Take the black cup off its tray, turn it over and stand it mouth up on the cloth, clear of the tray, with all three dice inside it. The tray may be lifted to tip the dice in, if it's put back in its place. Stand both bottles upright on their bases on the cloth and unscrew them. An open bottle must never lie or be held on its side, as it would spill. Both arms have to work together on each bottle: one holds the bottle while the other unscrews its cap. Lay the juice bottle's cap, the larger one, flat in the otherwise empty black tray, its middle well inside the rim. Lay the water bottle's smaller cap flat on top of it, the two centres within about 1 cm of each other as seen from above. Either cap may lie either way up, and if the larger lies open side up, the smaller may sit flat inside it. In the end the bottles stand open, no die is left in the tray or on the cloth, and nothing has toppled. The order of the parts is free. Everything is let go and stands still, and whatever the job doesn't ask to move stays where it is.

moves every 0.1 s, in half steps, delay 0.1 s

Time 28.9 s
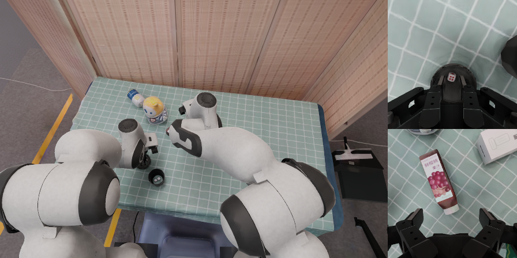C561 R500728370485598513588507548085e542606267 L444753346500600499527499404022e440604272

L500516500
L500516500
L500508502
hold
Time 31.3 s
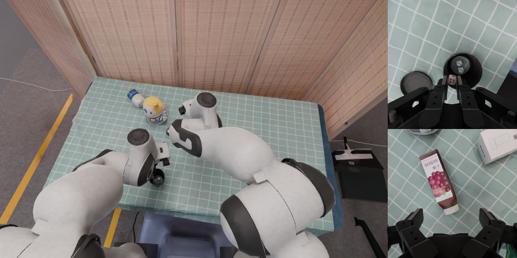C561 R500728370485598513588507548085e542606267 L460737325500600499528499404013e443595241

L517524481
L513512489
L504514496
L500516500
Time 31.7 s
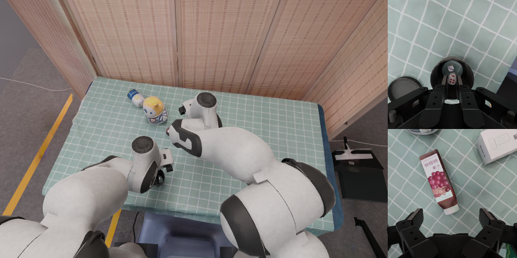C561 R500728370485598513588507548085e542606267 L462741321500600499528500404013e444596244

L500520500
L500516502
L500514502
L500514500
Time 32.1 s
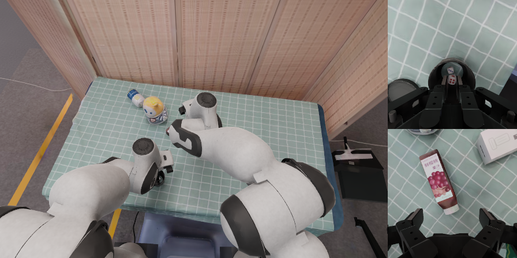C561 R500728370485598513588507548085e542606267 L462745321500600499528499404013e444596247

L500516500
L498508502
hold
hold
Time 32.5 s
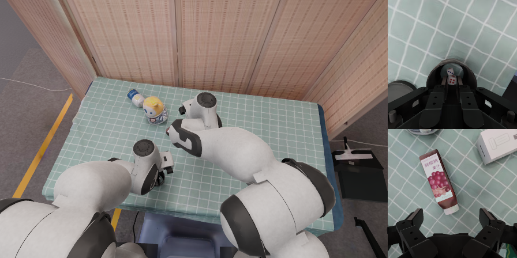C561 R500728370485598513588507548085e542606267 L462747321500600499528499404013e444597250

hold
hold
hold
R502500500500500500487 L500500498500500500514
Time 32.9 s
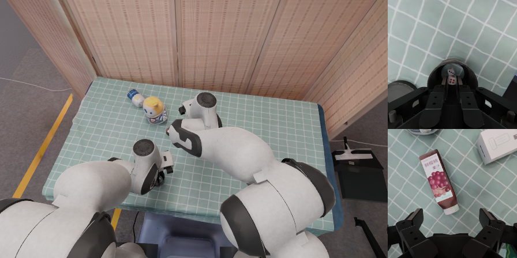C561 R500728370485598513588507548085e542606267 L462747321500600500528500404013e444597250

R502498500500500500487 L500500498500500500510
R496502500502494500490 L500500500500500500510
R490504503504490502500
R486508505506488502500 L500474500
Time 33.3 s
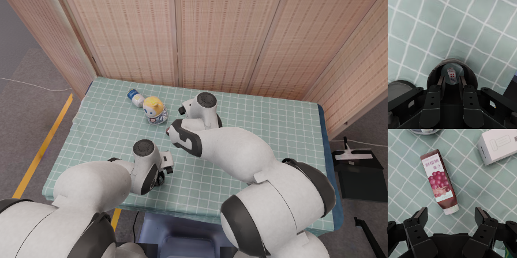C561 R499728370484598514586507550072e542606267 L462747321500600500528500404023e444596249

R484512507508484504500 L500450500
R484512507508484504500 L492430506500508500500
R486512505506488502500 L487434513500518500500
R490508505506490502500 L481446517498518498500
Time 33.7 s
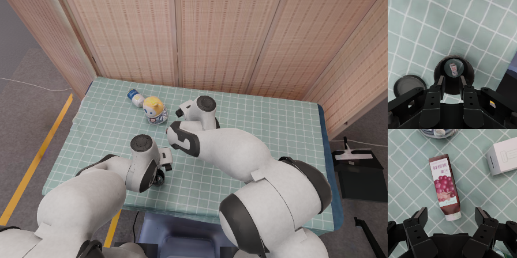C561 R496730371481597517580506560072e541607268 L461736322499600500523501403023e443595239

R488508505506488502500 L471456526498520498500
R490510505506488502500 L462464534498522498500
R490512507506490502500 L456468539500522500500
R488510507506490502500 L456470539500524500500
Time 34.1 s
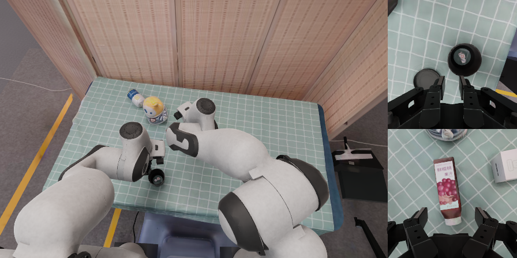C561 R494731371478596519574504567072e541608269 L454727328500600500507500400023e441595234

R490512505506488502500 L460470538500524500500
R490510505506490502500 L462472536498520500500
R494508504504494502500 L475484523498512500500
R494510502 L485490519498510500500
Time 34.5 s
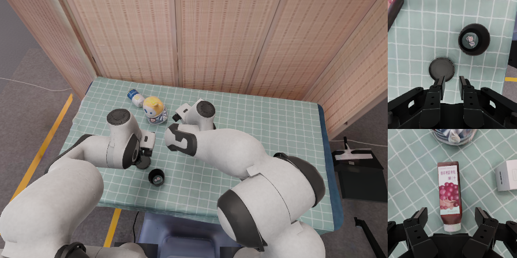C561 R492733372476595521569501572072e540609271 L446720336500600500492500400023e439595235

R494510504502496500500 L483490517500512500500
R494512506 L479486521500510498500
R494510506502498500500 L481488515500508498500
R496508504 L489494511498506500500
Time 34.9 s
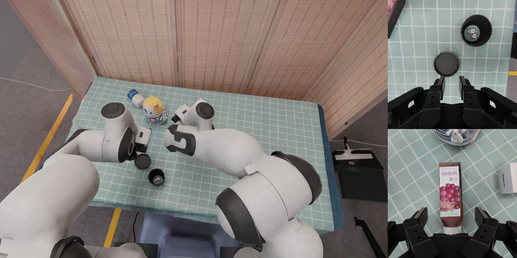C561 R491735372475594522567500574072e540610272 L442717339500600500484500401023e439595236

R496506504500498502500 L493494510498506500500
R496506504 L493494512
R498506504502498500500 L491494511500504498500
R496506502 L490496509500506498500
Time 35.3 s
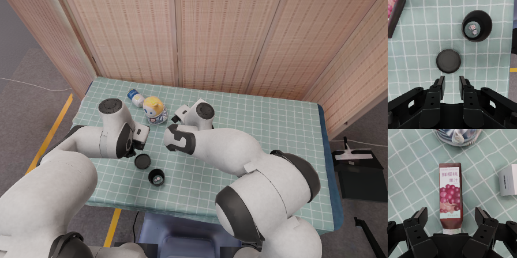C561 R491736373475594522566501575072e539610273 L440716341500600500480500402023e438595237

R496506502 L492496508
R498504502 L496498506
hold
hold
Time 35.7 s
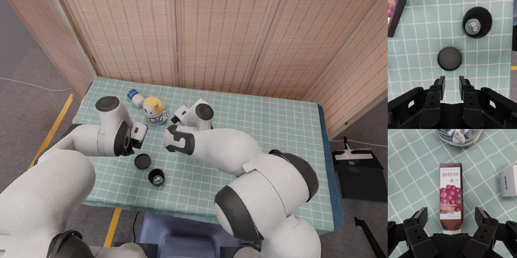C561 R491736373475594522566500575072e539611273 L439715342500600500478500402023e438595238

hold
hold
hold
hold
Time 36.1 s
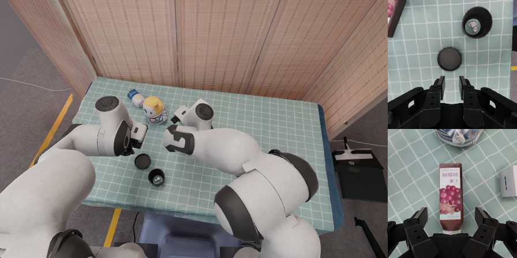C561 R490737373475594522566500575072e539611274 L439715342500600500478500402023e438595238

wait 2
R496514504500498500500
R490528507
R485546513500498502500
R483552515500496502500
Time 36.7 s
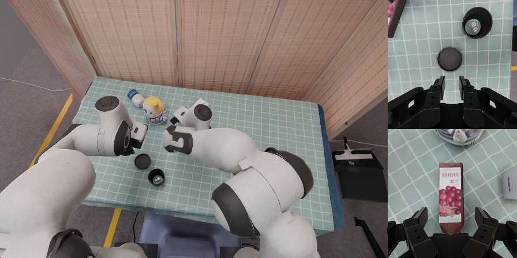C561 R489741374475594522565500576072e538613276 L439715342500600500478500402023e438595238

R489532511
R490524509
R488522505
R490532507
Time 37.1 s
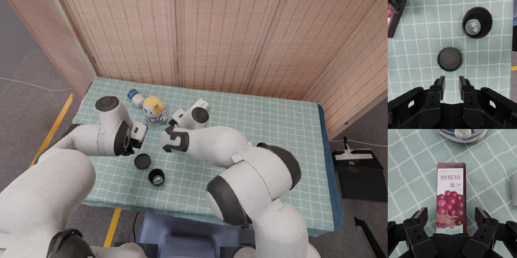C561 R487748376474594521564500577072e535618281 L439715343500600500478500402023e438595238

R492530508
R494516506
R494510504
R496512504
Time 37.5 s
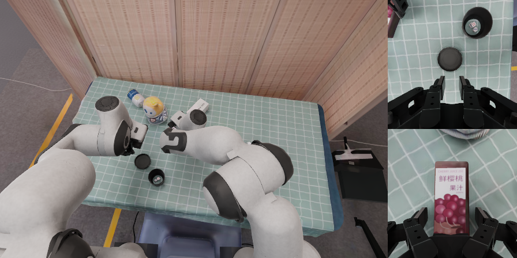C561 R485753377474594522564500577072e534622285 L439715343500600500478500402023e438595238

R494514504
R494512504
R496512502
R498506502
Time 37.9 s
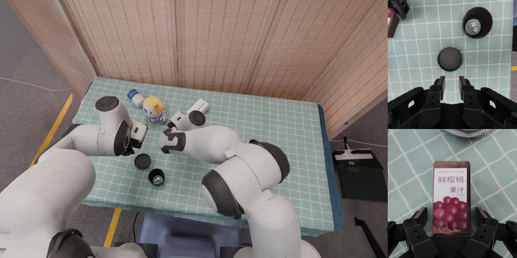C561 R485756378474594522564500577072e533624286 L439715343500600500478500402023e438595238

hold
hold
hold
hold
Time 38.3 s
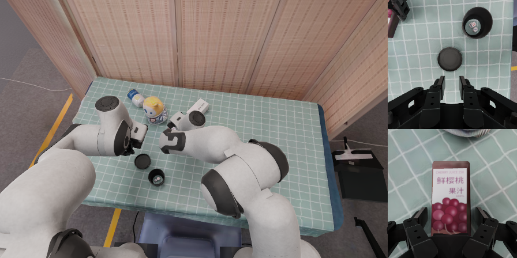C561 R484757378474594522564500577072e533625287 L439715343500600500478500402023e438595238

hold
R500500498500500500460 L500500500500502500534
R500498498500500500460 L500500500500502500534
R500498498500500500460 L500500500500500500530
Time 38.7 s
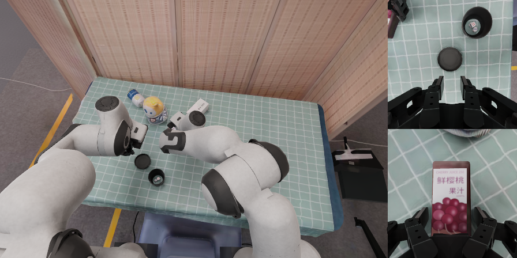C561 R484757378474594522564500577065e533624287 L439715343500600500478500403031e438595238

R500498500500500500460 L500500500500500502522
R500480500500504500460 L500500500500500502513
R500462500498506502460
R500458498494520506460
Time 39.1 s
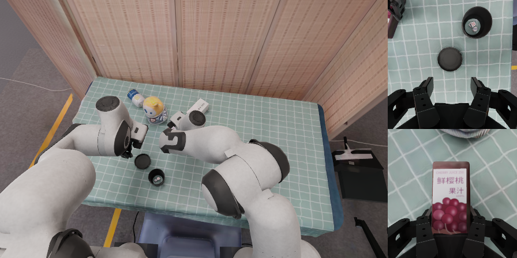C561 R484755378474594522565501576047e533624286 L439715343500600500477500403058e438595238

R502472498490532509460
R502490500488534509490
R496490500489532511490
R496482504487532515490 L500498500
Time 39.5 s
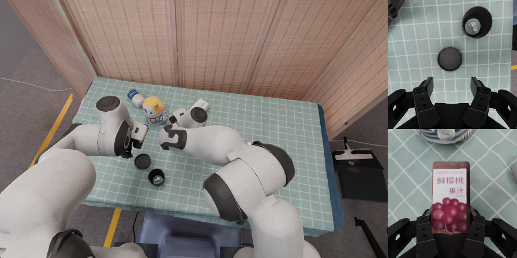C561 R484750378472594521580511559047e534620283 L439715343500600500478500403058e438595238

R500480502487532515490
R500482502487532515490
R496484502487532515490
R494484500485530517490
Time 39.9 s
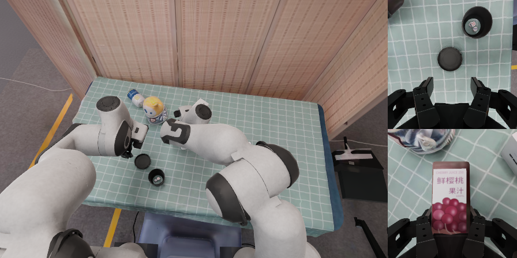C561 R484747378467593519590525535047e536619283 L439715343500600500478500403058e438595238

R496484502483530517490
R498482502483528517490
R496484502483528517490
R494484500483528517490
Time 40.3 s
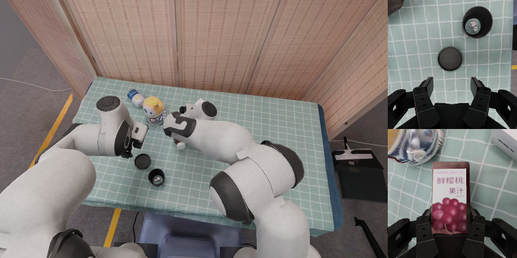C561 R484744378459590515591539510047e538618283 L439715343500600500478500403058e438595238

R496484502481528517490
R496484502479528517490 L500498498
R496482504479526517490
R496484502479526517490
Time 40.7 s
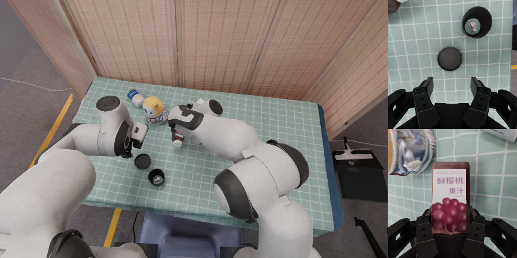C561 R483742378451587511585550484047e540618283 L439715342500600500478500403058e438595238

R494484502479526517490
R494484502477524517490
R494484502477522517490
R494486504477522519490
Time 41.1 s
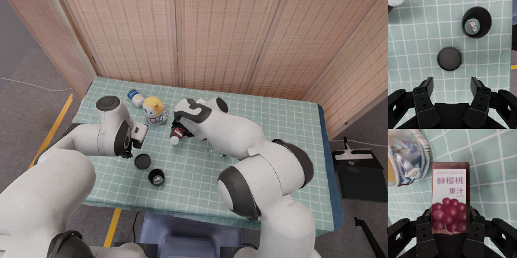C561 R482739378442581507573555460047e543618284 L439715342500600500478499403058e438595238

R494488504475524517490
R492488504473522518490 L500500500
R492486506473520518490 L500498502
R490490507473520520490
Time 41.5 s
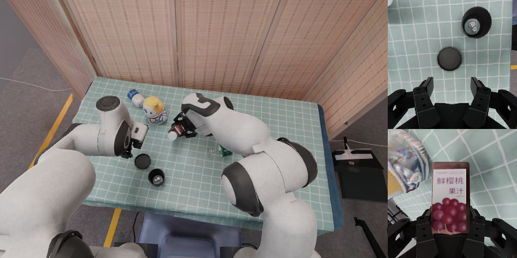C561 R481736378433574503557554438047e545618286 L439715342500600500478499403058e438595238

R490494507473518518490
R486496507473518518490 L515500513
R486496509471518518490 L528500526
R490500507473514516490 L545494544
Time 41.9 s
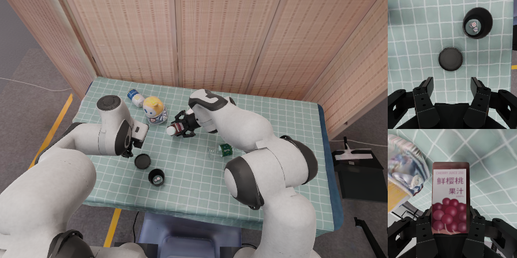C561 R479735379423564499539545420047e548621290 L440714344499600500478500403058e438595239

R494502506475512513490 L551490551
R494500506481510511490 L540490540
R494500502481508511490 L538492538
R494504502477510513490 L542492542
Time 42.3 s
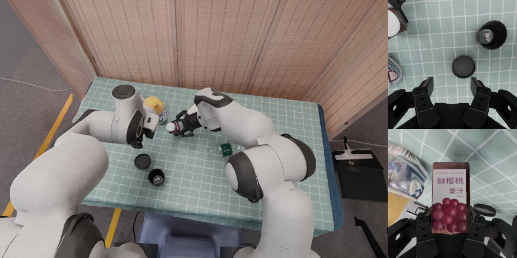C561 R478736380417556495528534410047e549625293 L450712353499600500477500403058e440596247

R496504504481508511490 L542490540
R498506504479508511490 L542490540
R494502502475508513490 L540490542
R496502502481506511490 L538490538
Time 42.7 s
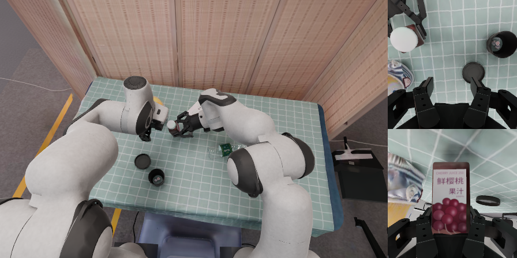C561 R477737380412547492520520404047e551628297 L458710361499600500478500403058e442597253

R500506504479506511490 L542492540
R496502502475506513490 L543490544
R496504504479504511490 L538490540
R500518504488504507490 L540494538
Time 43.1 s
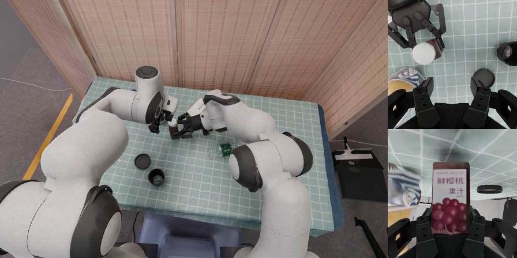C561 R477738380408538489514505401047e553633300 L467708370500600500478500403058e444599261

R496520502492502504490 L534494534
R494522500494500502490 L534494536
R498516502496500502490 L523496525
R500510502 L513510515
